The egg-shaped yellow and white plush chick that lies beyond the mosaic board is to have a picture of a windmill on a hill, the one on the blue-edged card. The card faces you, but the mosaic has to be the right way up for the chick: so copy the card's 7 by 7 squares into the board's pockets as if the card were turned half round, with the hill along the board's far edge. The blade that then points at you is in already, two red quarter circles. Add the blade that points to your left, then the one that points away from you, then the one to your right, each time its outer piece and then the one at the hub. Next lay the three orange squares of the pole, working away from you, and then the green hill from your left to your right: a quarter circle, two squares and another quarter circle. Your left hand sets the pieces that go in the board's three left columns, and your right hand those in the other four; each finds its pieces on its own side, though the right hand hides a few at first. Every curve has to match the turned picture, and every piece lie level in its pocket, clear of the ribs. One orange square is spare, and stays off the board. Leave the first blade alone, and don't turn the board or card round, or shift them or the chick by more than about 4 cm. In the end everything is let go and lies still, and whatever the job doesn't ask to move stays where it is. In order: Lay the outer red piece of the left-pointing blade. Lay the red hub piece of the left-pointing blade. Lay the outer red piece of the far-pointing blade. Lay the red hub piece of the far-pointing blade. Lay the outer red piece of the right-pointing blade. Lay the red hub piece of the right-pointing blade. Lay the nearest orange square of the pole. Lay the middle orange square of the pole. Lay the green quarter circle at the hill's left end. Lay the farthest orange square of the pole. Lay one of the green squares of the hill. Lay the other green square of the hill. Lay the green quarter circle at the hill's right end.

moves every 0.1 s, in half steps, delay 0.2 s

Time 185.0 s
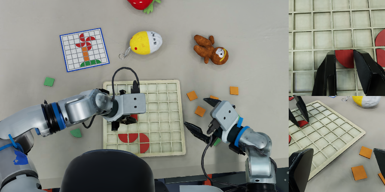C569 R545700316432545559563494577082e571677243 L508715315558581506505503400024e444668291

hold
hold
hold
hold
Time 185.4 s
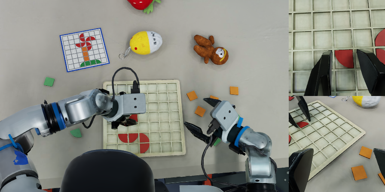C569 R545700316432545559563494577082e571677243 L508715315558581506505503400033e444668291

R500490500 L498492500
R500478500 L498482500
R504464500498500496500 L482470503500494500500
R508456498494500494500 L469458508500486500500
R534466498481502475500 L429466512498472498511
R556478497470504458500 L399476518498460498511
